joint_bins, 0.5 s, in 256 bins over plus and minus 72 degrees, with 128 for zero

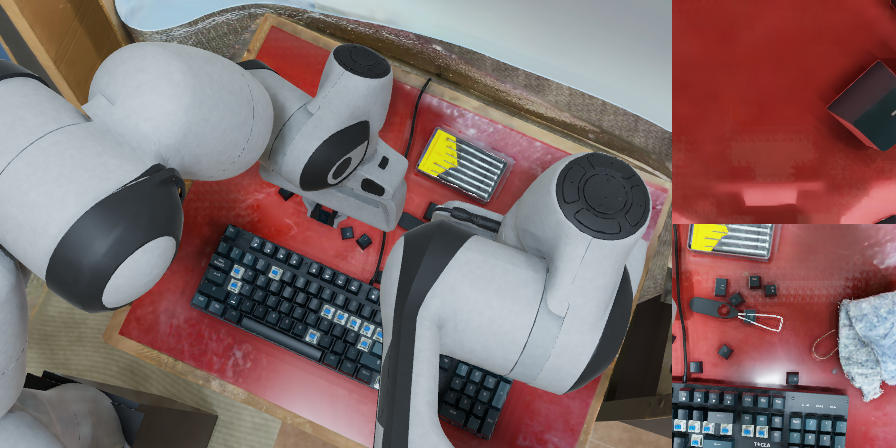R joints 0 -38 0 -158 1 121 45, 332 -232 303, -1 2 -100, -3 -100 -2, 78. L joints -16 31 -10 -126 -6 132 30, 394 1 23, -44 3 -90, -10 -99 2, 17. Camera 117 -108 1166, 23 8 -97, 31 -95 0

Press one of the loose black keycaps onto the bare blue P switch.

128 128 128 128 128 128 128 255 91 129 164 107 152 191 100 45
